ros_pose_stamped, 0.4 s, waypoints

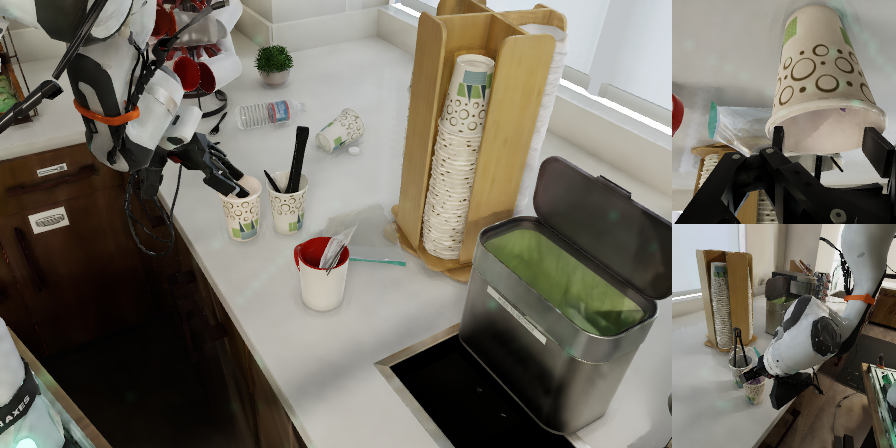R 546 165 118, 58 -34 -74, 51 86 0, 63. Camera -33 -613 749, 59 53 -61, 68 -73 1
pose: {position: {x: 0.5465, y: 0.1652, z: 0.1180}, orientation: {x: 0.247, y: 0.900, z: -0.096, w: 0.346}}
gripper: {position: 0.0625}

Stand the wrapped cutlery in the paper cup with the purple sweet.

pose: {position: {x: 0.5361, y: 0.1457, z: 0.1614}, orientation: {x: 0.173, y: 0.930, z: -0.111, w: 0.306}}
gripper: {position: 0.0541}
